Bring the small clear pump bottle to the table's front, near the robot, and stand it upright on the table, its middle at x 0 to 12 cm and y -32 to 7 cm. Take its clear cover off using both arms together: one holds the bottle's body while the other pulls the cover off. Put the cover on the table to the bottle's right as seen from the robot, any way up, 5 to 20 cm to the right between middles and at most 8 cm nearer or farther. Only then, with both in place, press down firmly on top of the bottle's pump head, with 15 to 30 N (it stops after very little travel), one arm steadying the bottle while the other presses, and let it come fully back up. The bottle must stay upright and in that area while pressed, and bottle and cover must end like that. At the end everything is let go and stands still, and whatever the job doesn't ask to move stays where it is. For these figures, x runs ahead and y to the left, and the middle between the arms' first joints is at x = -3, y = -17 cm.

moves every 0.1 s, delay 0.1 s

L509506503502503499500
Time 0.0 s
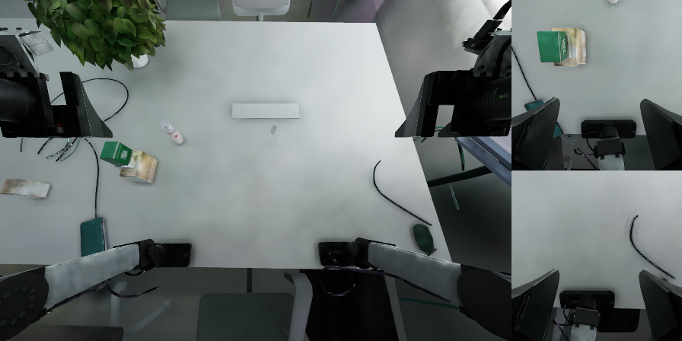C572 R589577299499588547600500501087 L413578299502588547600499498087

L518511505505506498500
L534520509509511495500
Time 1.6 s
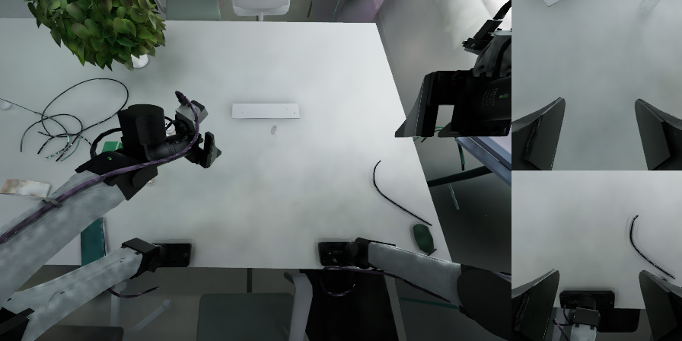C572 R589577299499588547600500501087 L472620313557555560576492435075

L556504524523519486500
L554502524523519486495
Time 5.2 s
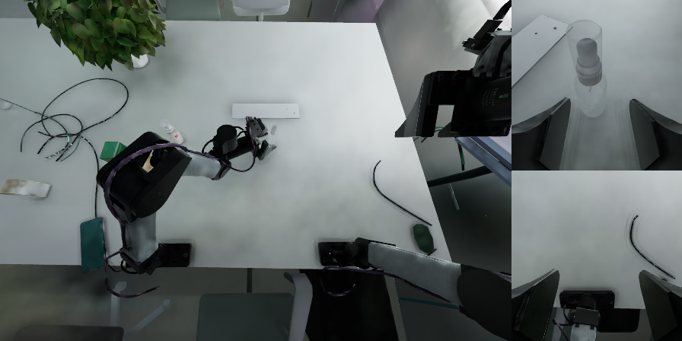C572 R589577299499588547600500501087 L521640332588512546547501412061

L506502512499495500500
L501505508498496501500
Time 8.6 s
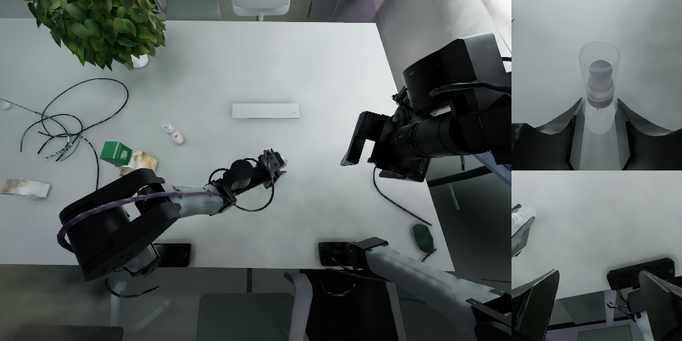C572 R562594283507595529593504465087 L529636292587520545546501411031

R482514471495522500500 L501476454504495494490
R483514470494523500500 L501475455504494493490
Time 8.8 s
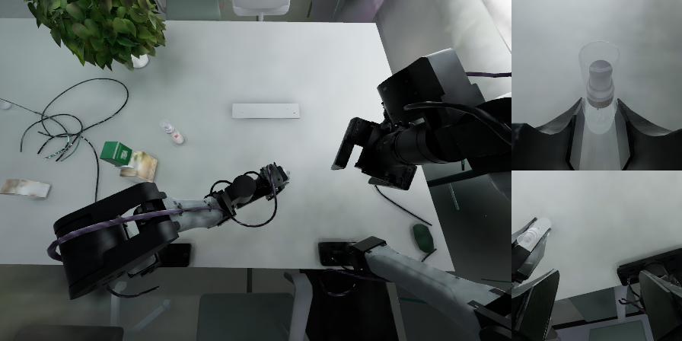C572 R557597279508596526590504458087 L530636283587520545545502411031

R484514470494523500500 L500475455504494493490
R484514470494522500500 L500476455503494493490
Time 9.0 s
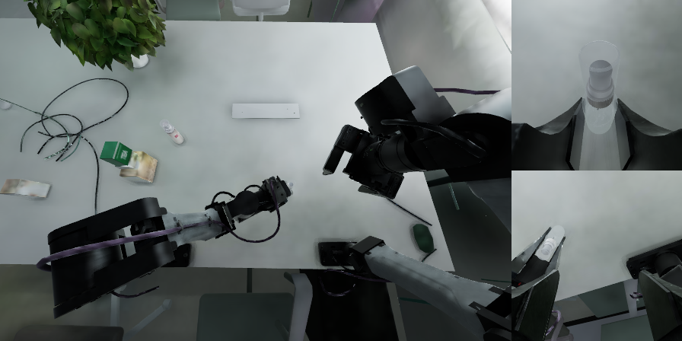C572 R553599276509597522587504450087 L532636273587520544545503411031

R485515470494522499500 L499478456503494494490
R485516470494522499500 L499478457502493493490
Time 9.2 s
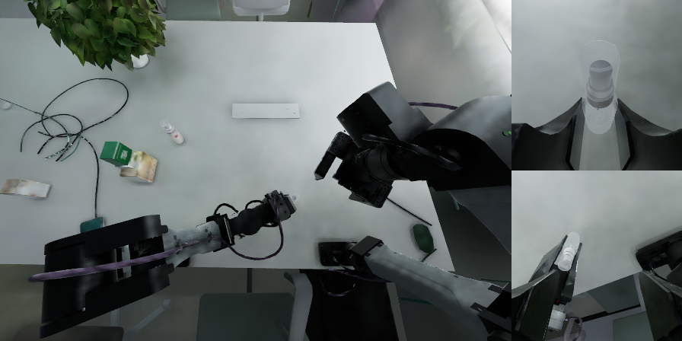C572 R550601273509598520584503445087 L533635266588519544544503410031

R486516471494520499500 L498487463502493494490
R487517472494518499500 L496495469501492494490
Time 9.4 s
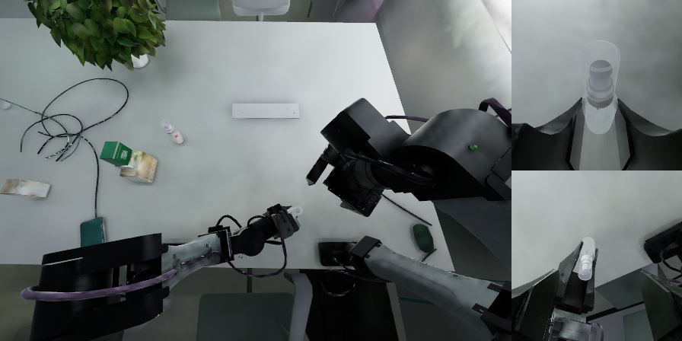C572 R546604270510598517579502439087 L534635257588518544544504410031

R487517473495513499489 L494507486501492494490
R486517474497510499489 L492521499500493496490
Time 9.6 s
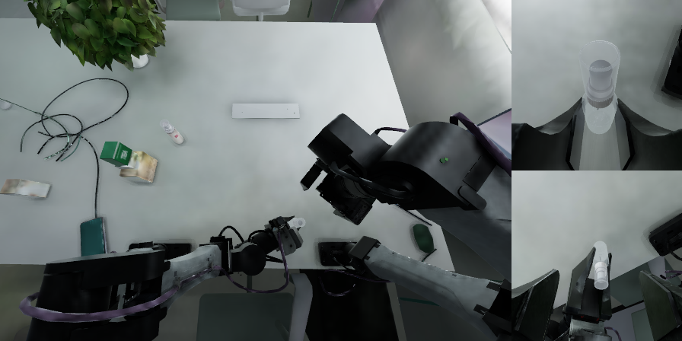C572 R543608265513598514575500434080 L535636251588516545545503411031

R484516476498507500485 L490523507500494499490
R483516478499506501492 L492513508499495498490
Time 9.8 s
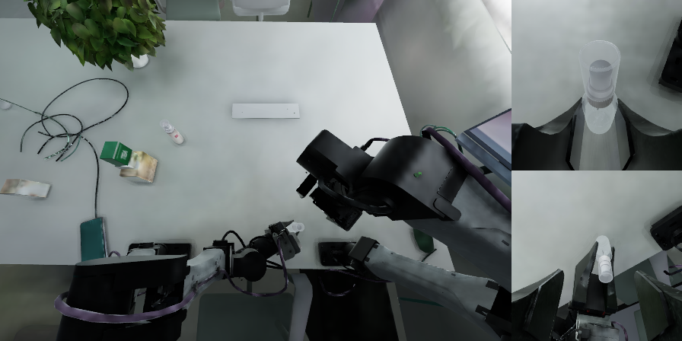C572 R540611262513598514575499434072 L535641251587516547547504412031

R483516479499506501487 L494504506499496498490
R484517479499505500492 L493507506499497500490
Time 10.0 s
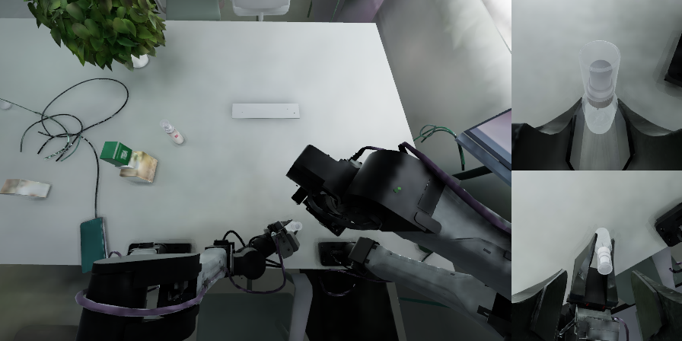C572 R537613259512598515575500433065 L535641251587515548548502412031

R486515481498505500490 L493507505
R489514484498505499495 L493506505
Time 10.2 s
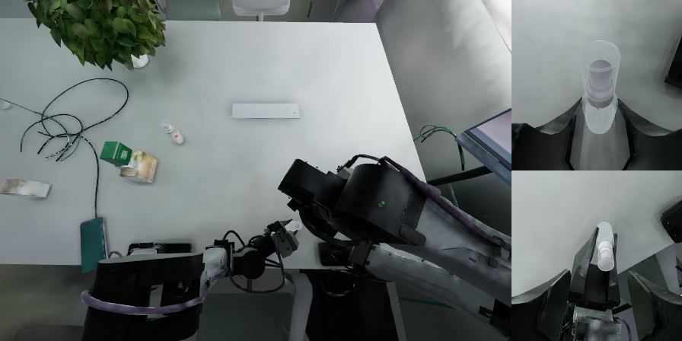C572 R534615256512598515574501433059 L535641251587514548548501412031

R495509489497505499500 L493506505499498502490
R500506492497504499500 L493506504499498503490
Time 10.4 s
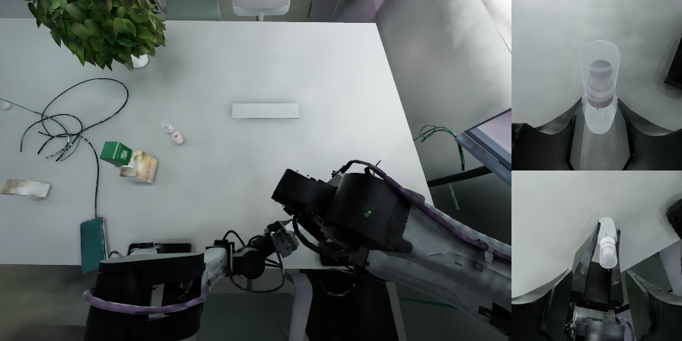C572 R533616255511598515573502432058 L535641251587514548548501412031

R503503494497504499500 L493507504500498503490
R505503493497503498500 L493507505500498503490
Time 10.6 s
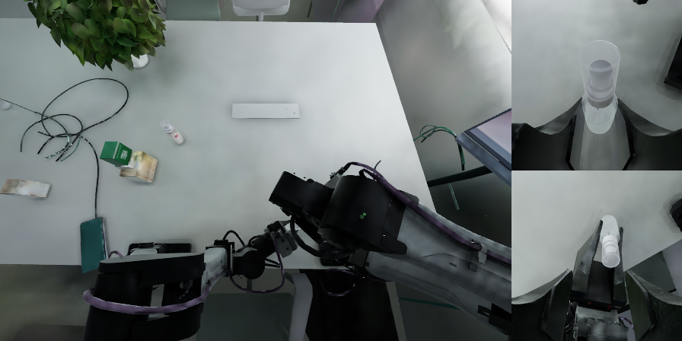C572 R532617256511598515573502431058 L535641251587514548548501412031

R505502493497502498500 L493506504500498503490
R505502493497502498500 L493506504500498503490
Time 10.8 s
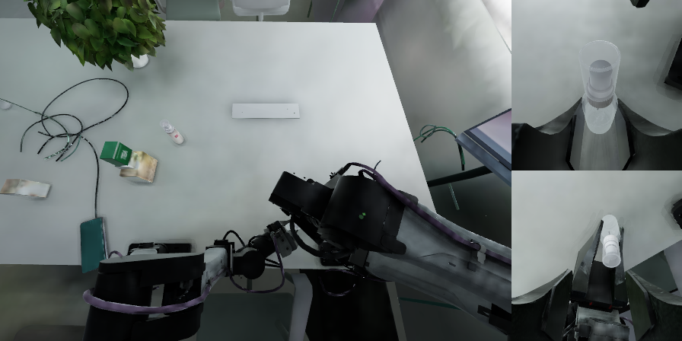C572 R532617255511598515572502431058 L535641252586514548549501413031

R505501493497501498500 L493506504500499503490
R505501494498500498500 L494506503500499503490
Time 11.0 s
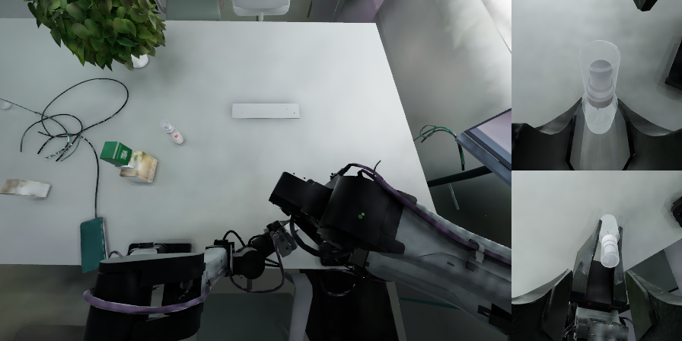C572 R532617255511598514571502430058 L534641252586514549549500413031

R505500495498500498500 L495506502500499503490
R505500496 L496506501500500503490
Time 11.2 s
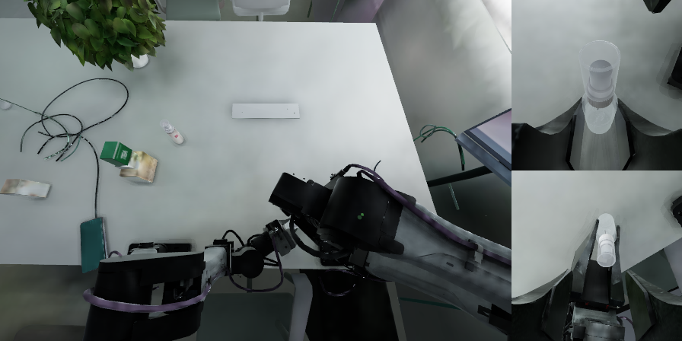C572 R532617255512598514571501430058 L534641252586514549550500413031

R505499498 L496506500500500503490
R504499499 L497506500500500503490
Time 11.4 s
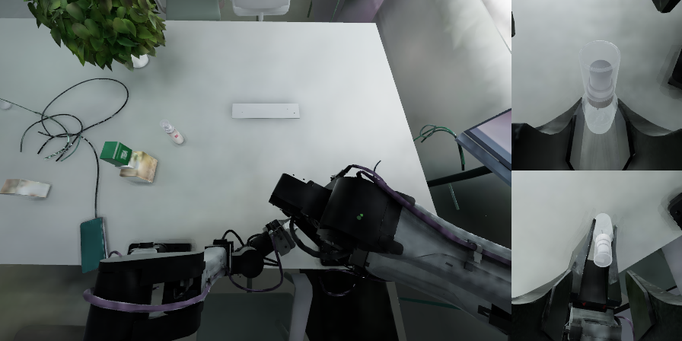C572 R533617254513598513571500430058 L534641252586514549550500413031

R502499499 L497506500500500503490
L498506500500500503490
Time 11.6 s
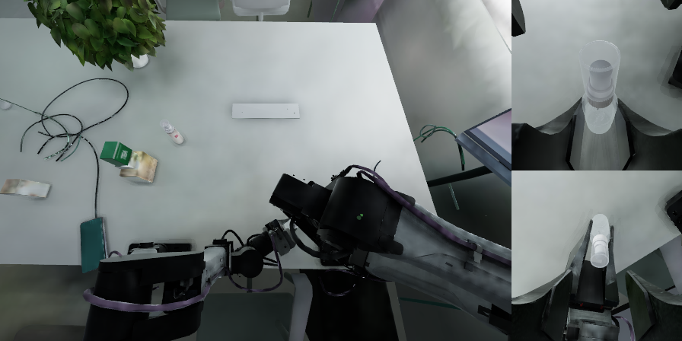C572 R534617254513598512571499430058 L534641252586514549550500413031

L498505500500500503490
L498505500
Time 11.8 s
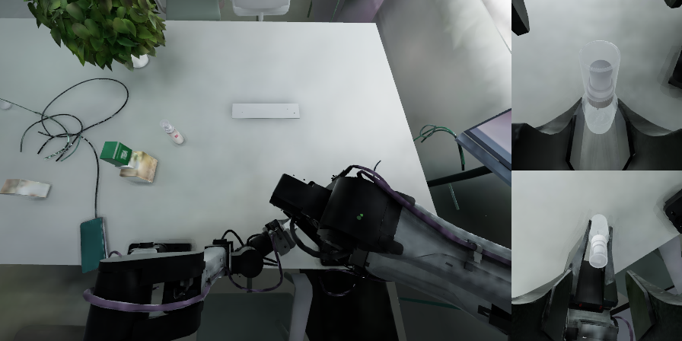C572 R534617254514598512571499430058 L533641252586514549550500413031

L498504500
L498504500
L498504500
L499504500
L499504500
L499504500
L499503500
L499503500
L499503500
L499503500
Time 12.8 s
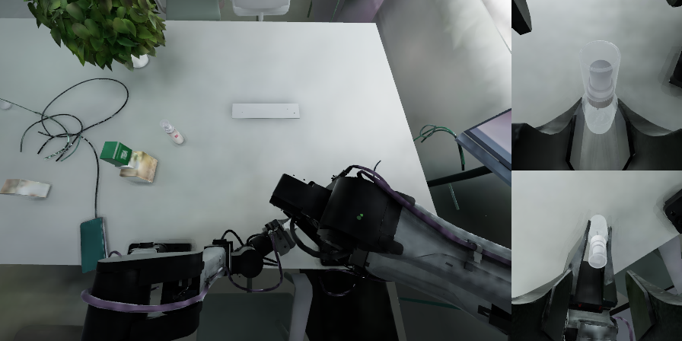C572 R534617254514598512571499430058 L533641252586514549550501413031

L500503500
R496504501501500501500 L499503500
R492509501502500503500 L499503500
R490517500502500503500 L500503500
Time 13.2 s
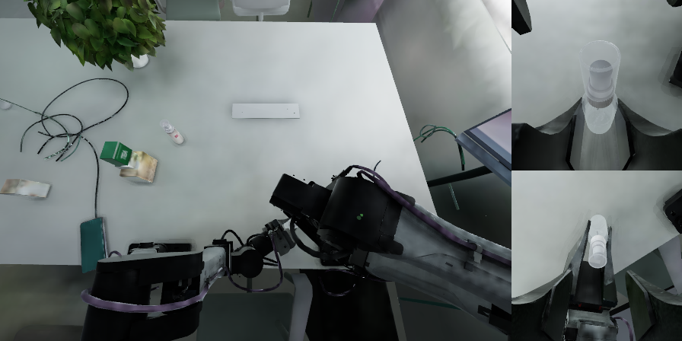C572 R534618253514598512572498430058 L533641252586514549550501413031

R488524499502500503500 L500503499
R488524501502501503494 L500503500
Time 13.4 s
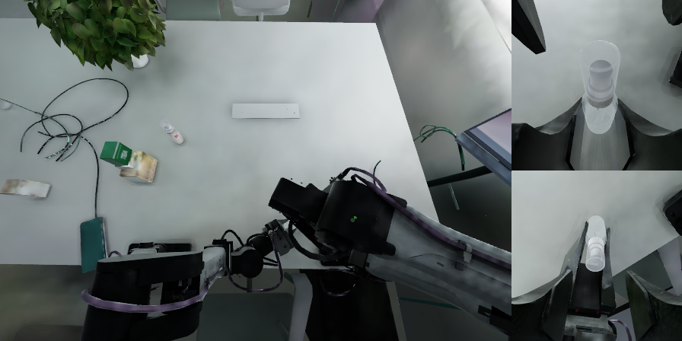C572 R534621252514598512572498431058 L533641252586514549550501413031

R489523502502501503494 L500503500
R492520502501501502493 L500503500
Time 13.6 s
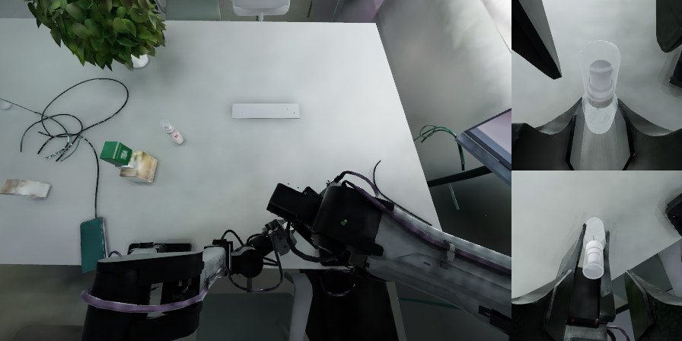C572 R533624252514598512572498431052 L533641252586514549550501413031

R495518501 L500503500
R495510502500501501486 L500503499
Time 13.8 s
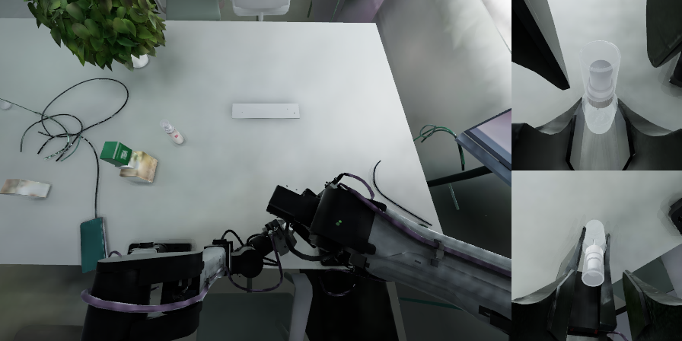C572 R534627251515598512572498431047 L533641252586514549550501413031

R494504502501501501488 L500503499
R493501503501501502486 L500503500
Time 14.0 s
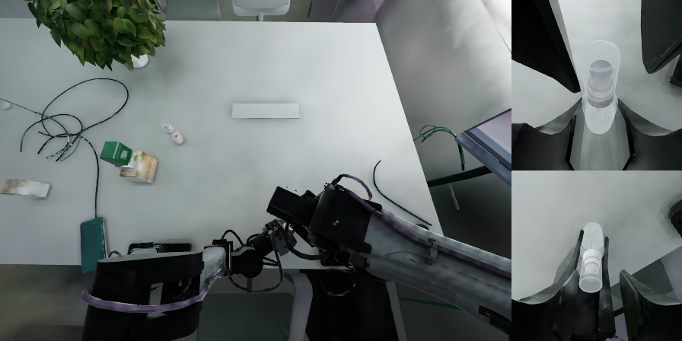C572 R534627251515598512572497431038 L533641252586514549550501413031

R493501503501501502486 L500502500
R494501503501501502486 L500503500
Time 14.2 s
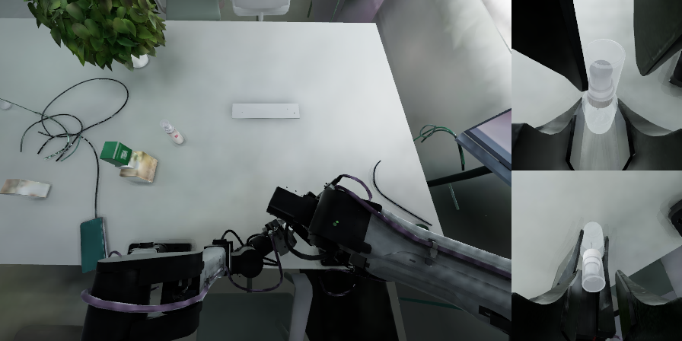C572 R533627252514598512572499430028 L533641252586514549550501413031

R496501502500501501486 L500503500
R497501502500500500486 L500503500
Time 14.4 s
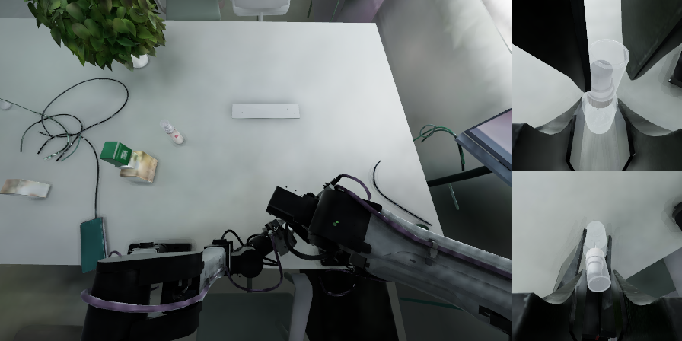C572 R533627252513598513572499430025 L533641252586514549550501413031

R497501501500500500486 L500503500
R498501501500500500486 L500503500
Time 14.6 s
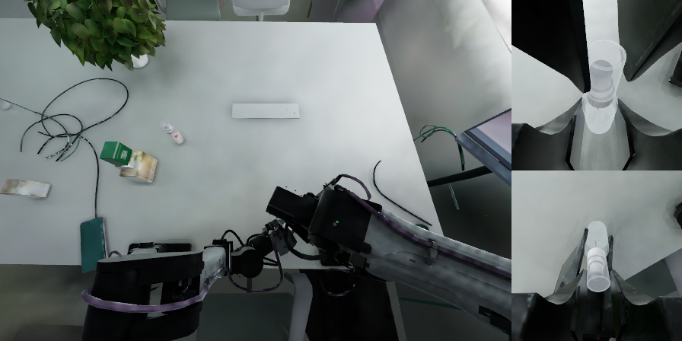C572 R533627252513598513572499430024 L533641252586514549550501413031

R498501501500500500493 L500503500
R498501501500500500493 L500502500
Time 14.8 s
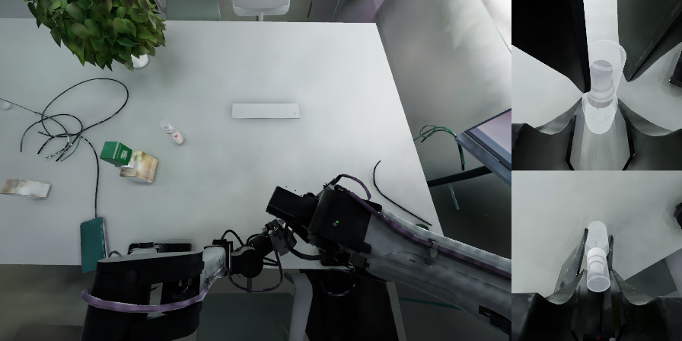C572 R533628252513598513572499430024 L533641252586514549550501413031

R498498501500500500493 L500503500
R498494501 L500503500
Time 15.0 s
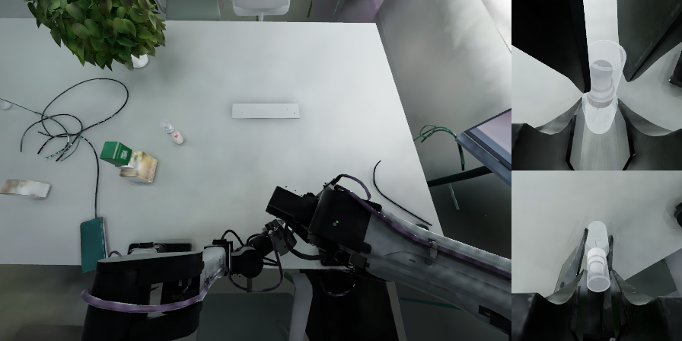C572 R533628252513598512572499430024 L533641252586514549550501413031

R498488501 L500503499
R499481501 L500502500
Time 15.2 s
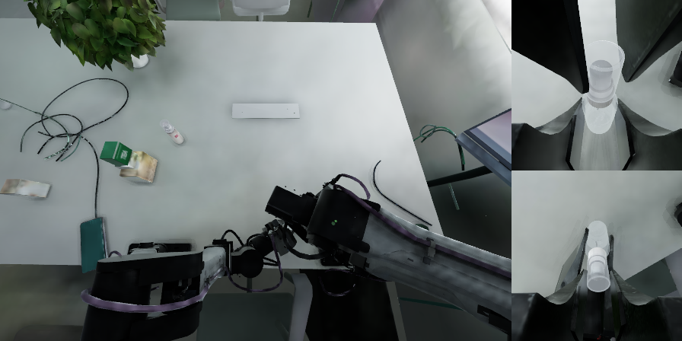C572 R532626252513598512572499430024 L533641253586514549550501413031

R500477500 L500503500
R502477499 L500503499
